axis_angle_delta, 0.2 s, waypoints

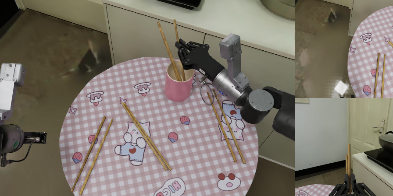R 637 -139 211, 87 50 4, 50 -87 0, 5. L 490 271 132, 40 -12 -91, -27 -96 0, 14. Camera 122 73 823, 51 -12 -85, -23 -97 0

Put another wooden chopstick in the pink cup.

right position: -0.1 0.1 -0.4; rotation: -0.58 0.74 -0.34 0.6; gripper: 0.0
left position: 0.0 0.0 0.0; rotation: -0.03 -1.00 0.05 0.3; gripper: 1.5
